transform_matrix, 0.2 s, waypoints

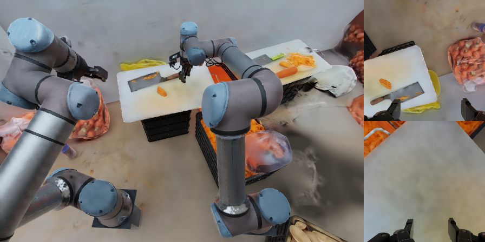R 677 18 505, 4 3 -100, -91 42 -2, 54. L 381 365 778, 47 1 -89, 1 100 2, 88. Camera -134 13 1310, 54 2 -84, 4 -100 1
right matrix: -0.417 -0.908 0.037 0.677 -0.908 0.418 0.028 0.018 -0.041 -0.022 -0.999 0.505; gripper: 0.054
left matrix: -0.885 0.012 0.465 0.381 0.021 1.000 0.014 0.365 -0.465 0.022 -0.885 0.778; gripper: 0.088

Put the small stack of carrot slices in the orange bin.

right matrix: -0.624 -0.779 0.060 0.626 -0.779 0.627 0.030 0.118 -0.061 -0.028 -0.998 0.503
